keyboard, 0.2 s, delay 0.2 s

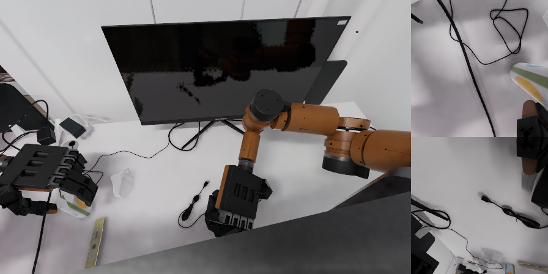R 53 660 170, -43 88 21, 68 16 72, 55, tips -88 -69 152, -120 -143 148, -82 -145 149, -37 -90 43, -19 -109 35. L -418 602 183, -2 95 -33, 81 21 56, 77, tips -93 69 153, -124 151 155, -97 168 153, -37 91 42, -19 109 35. Base. Head -12 55. Camera 705, 0 82 58, 100 0 0

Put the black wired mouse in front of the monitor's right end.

R> d33 r1 w13 e2 x2 L> r5 x1 B 0 0 0.1
